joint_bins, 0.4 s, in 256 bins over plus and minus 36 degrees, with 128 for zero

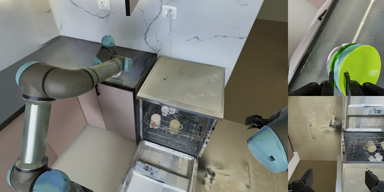R joints 45 -128 110 -96 -71 -40, 374 -367 -275, 50 -3 -87, 1 100 -3, 88. L joints 89 -54 72 -131 -78 64, 815 485 -516, 38 21 -90, 79 43 44, 19. Camera -83 -106 199, 68 26 -69, 36 -93 0

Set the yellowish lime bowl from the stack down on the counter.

128 128 128 128 128 128 255 128 129 128 126 128 128 0
